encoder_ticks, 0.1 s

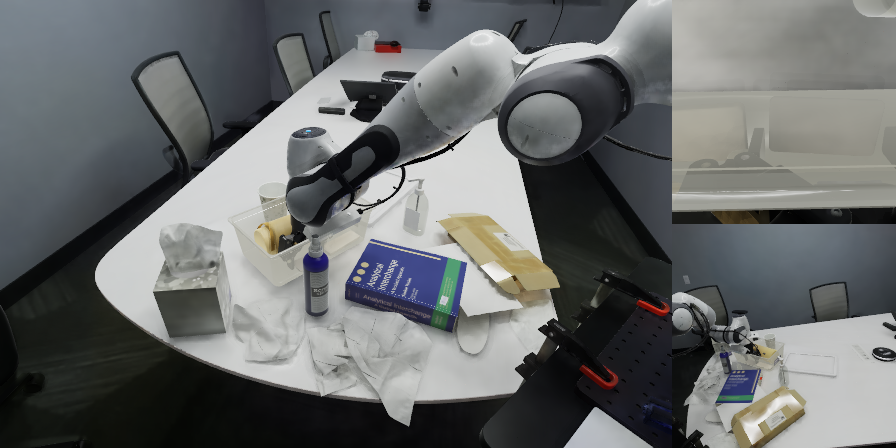R joints 16 81 -5 -56 4 141 10, 729 183 2, 5 1 -100, -5 100 0, 88. Camera 133 578 614, 63 -52 -57, -62 -78 2
2234,2967,1995,1415,2090,3650,2159,88

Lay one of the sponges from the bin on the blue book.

2234,2967,1995,1415,2090,3650,2159,83
